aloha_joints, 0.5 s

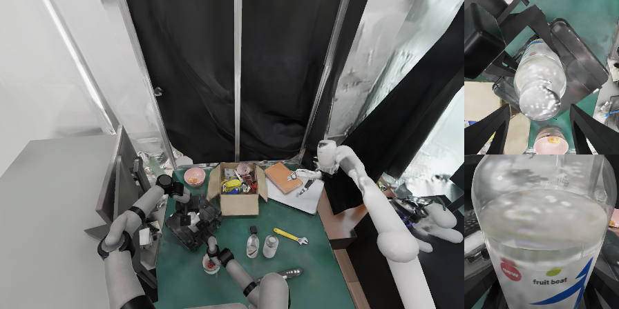R joints 10 13 -36 -109 -2 11 -5, 481 111 214, 75 65 -15, 65 -76 1, 64. L joints -77 28 -68 -65 -26 -63 -67, 483 112 336, 0 1 -100, 2 100 1, 55. Camera -60 -65 1280, 69 -4 -72, -8 -100 -2
[-1.353, 0.495, -1.190, -1.131, -0.455, -1.100, -1.170, 0.61, 0.180, 0.225, -0.623, -1.900, -0.028, 0.196, -0.095, 0.71]

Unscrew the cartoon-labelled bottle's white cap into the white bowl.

[-1.317, 0.487, -1.176, -1.130, -0.505, -1.099, -1.149, 0.32, 0.178, 0.225, -0.624, -1.901, -0.027, 0.196, -0.094, 0.55]
